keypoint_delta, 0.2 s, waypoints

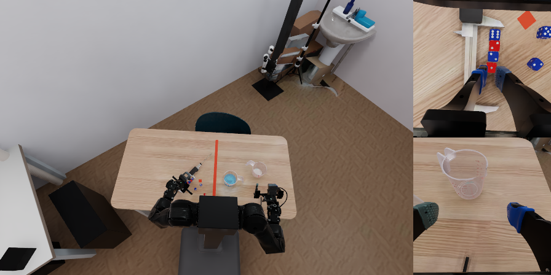R 361 1247 341, 2 49 87, 100 -1 -2, 95. L -126 1330 372, 30 89 33, 75 0 -66, 13. Camera 1347, 0 88 47, 100 0 0

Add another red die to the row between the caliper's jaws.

R500500500496500500505500500 L501500500511500490488500510
